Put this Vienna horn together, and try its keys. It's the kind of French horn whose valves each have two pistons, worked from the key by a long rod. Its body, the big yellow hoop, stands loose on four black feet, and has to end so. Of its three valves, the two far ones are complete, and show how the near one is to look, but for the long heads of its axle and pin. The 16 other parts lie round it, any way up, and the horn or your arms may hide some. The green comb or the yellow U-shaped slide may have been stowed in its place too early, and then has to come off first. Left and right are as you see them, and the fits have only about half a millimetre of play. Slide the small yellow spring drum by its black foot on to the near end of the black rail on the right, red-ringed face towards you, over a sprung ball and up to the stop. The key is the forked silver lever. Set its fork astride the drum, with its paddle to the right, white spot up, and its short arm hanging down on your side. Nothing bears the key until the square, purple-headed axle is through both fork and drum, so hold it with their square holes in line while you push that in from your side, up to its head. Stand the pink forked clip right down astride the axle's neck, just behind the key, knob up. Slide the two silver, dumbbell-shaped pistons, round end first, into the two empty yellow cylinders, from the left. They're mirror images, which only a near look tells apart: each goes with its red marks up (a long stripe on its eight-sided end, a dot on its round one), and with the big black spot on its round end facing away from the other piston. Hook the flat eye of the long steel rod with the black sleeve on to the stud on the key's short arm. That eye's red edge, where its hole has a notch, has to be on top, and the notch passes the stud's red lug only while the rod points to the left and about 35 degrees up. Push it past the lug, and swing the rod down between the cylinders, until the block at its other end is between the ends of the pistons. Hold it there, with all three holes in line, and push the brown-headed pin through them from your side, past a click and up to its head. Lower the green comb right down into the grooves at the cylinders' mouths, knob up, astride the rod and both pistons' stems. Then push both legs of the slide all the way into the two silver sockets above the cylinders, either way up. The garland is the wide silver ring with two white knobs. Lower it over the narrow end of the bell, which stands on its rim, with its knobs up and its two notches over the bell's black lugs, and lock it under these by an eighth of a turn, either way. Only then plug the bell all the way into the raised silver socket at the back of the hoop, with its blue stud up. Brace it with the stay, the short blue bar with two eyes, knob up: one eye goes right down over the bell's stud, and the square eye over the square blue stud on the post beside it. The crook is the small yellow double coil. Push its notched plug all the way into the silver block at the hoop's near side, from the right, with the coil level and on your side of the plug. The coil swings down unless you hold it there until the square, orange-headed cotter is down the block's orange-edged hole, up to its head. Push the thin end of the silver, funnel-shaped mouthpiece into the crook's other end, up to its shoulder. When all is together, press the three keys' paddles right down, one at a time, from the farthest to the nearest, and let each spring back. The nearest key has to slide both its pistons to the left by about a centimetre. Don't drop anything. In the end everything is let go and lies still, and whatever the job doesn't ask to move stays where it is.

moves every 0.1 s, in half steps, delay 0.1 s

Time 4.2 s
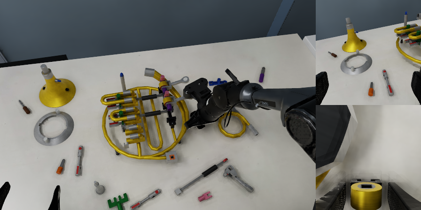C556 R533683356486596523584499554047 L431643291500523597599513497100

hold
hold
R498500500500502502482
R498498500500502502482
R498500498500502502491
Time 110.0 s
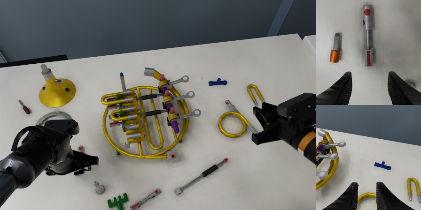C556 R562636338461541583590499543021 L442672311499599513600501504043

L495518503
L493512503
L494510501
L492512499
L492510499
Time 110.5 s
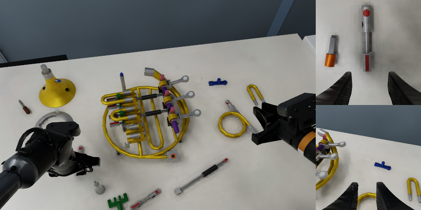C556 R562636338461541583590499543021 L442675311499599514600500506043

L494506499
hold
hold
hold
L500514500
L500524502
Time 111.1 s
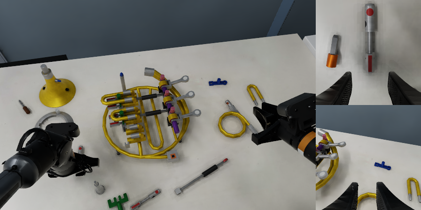C556 R562636338461541583590499543021 L441676311498599514600501506043

L500524502
L500522502
L500518502
L500518502
L500516502
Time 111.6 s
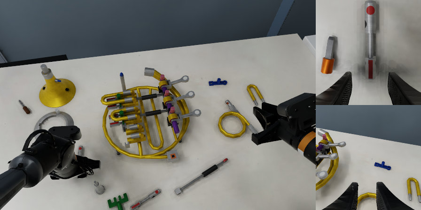C556 R562636338461541583590499543021 L441681311498599513600501506043

L500516502498500500485
L501516504498500500485
L502514502500500500492
L501508504
hold
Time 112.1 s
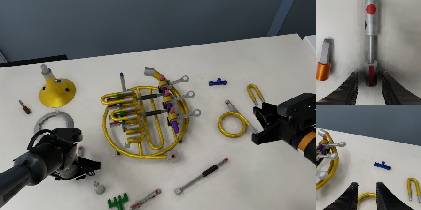C556 R562636338461541583590499543021 L441684312498599513600501506028

hold
hold
L500500498500500500482
L500500498500500500482
L500500500500500500491
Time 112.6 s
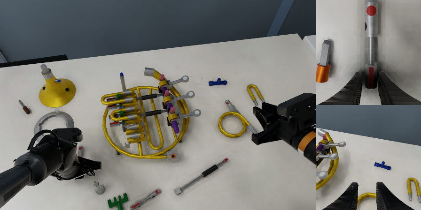C556 R562636338461541583590499543021 L441684312498599513600501506016

hold
hold
hold
L500500500498500500487
L500500500498500500487
L500498500500500500488
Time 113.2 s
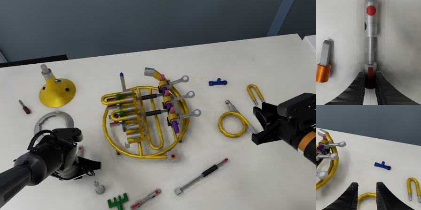C556 R562636338461541583590499543021 L441684312498599513600501506012

L500498500
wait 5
R481502493500490500500 L500480500
R459502488500482498500 L500458500
R427502474500470500500 L503440507500512500490
R403502462500460500500 L506430515500524500490
R402502456500458500500 L511440522498542498490
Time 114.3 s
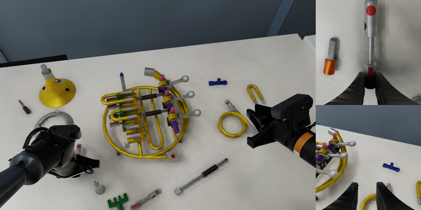C556 R555636336454541578586499551021 L441679312498599512600502503012

R410502454500460500500 L512450526498554498490
R442500469500474500500 L513460530498568498490
R469500481500486500500 L515466533498576500490
R485500490500492500500 L514474537498582500490
R491500494 L514482537498584500490
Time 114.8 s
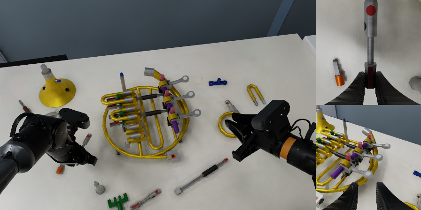C556 R543636330440542568575499566021 L443670317503600509592501462012

R493500495 L514488537498586498490
R493498495 L514490537501586496490
R494498497 L514494537503582496490
R496498497 L514496537505576497490
L517500533507566497490
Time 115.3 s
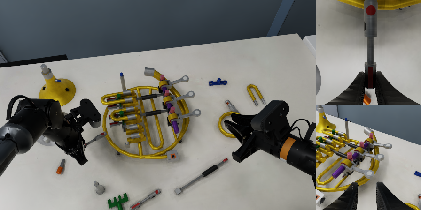C556 R542637329439542567574499568021 L445668325508600504555499417012

L520500529507558497490
L528502527507542497490
L536502526505532497490
L539500520502518498490
L542498515502510498490
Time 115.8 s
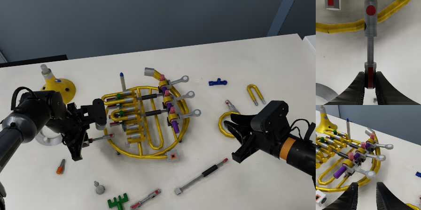C556 R542636329438542567573499568021 L448670330511599504525501403013

L531496507
L517496505
L510496504
L508496503
L508498503
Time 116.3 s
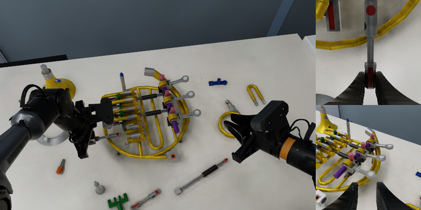C556 R542636329438542567573499568021 L452670331511599504521501402013

L508498503
L506498501
L504498501
hold
hold
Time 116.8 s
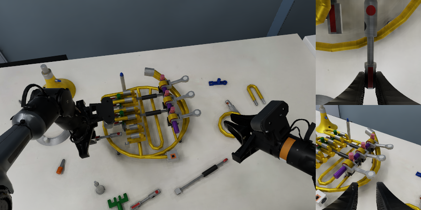C556 R542636329438542567573499568021 L453669332512599504522502402013

hold
L504500499
L506500499
L508500499
L506500501
L504500503
L503500505
L503500505
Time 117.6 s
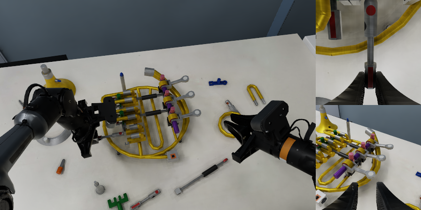C556 R542636329438542567573499568021 L454669332512599504522501402013

L504500503
L504502501
L504502501
hold
hold
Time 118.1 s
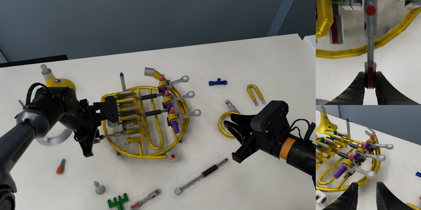C556 R542636329438542567573499568021 L455669332512599504522501402013

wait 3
L500500502
L502500502
L504500503
L506500501
L504500501
hold
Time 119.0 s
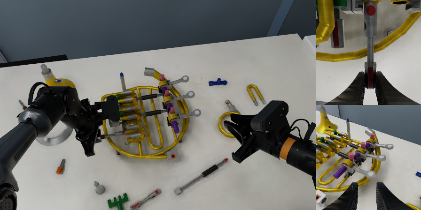C556 R542636329438542567573499568021 L456669333512599504522501402013

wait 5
L504500501
L506500501
L512500502
L514500504
L515500504
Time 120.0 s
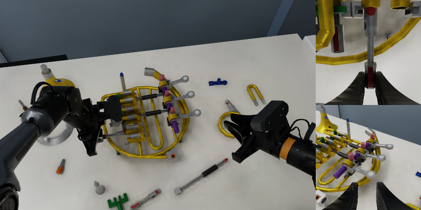C556 R542636329438542567573499568021 L457669333512599504522501402013

L515500504
L516500502
L515500504
L514500504
L514500504
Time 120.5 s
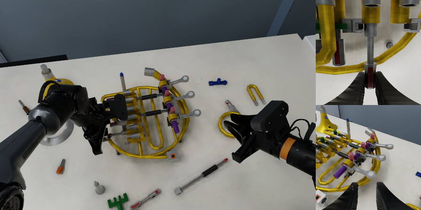C556 R542636329438542567573499568021 L461669334512599504522501402013

L514500504
L515500504
L515500504
L515500504
L515500504
